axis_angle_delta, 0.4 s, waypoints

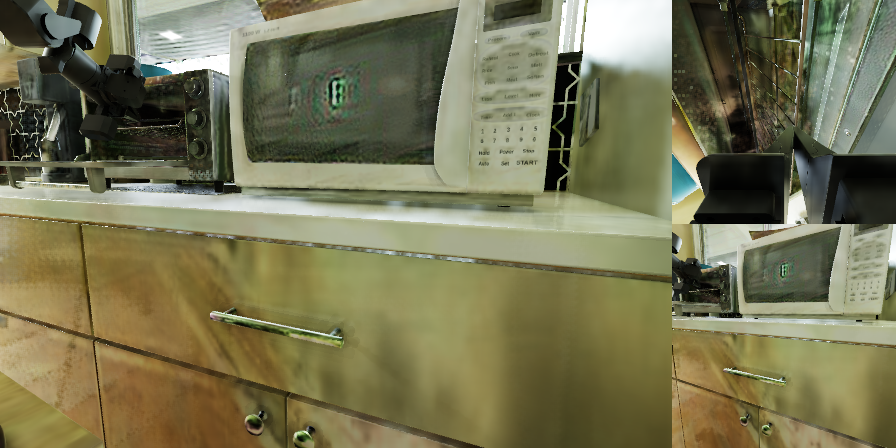R 428 188 168, 84 34 -43, -44 -7 -90, 0. Camera -45 -595 57, 86 49 -16, 49 -87 0

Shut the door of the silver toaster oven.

position: -13.5 1.4 -4.6; rotation: 0.21 0.90 0.38 5.7
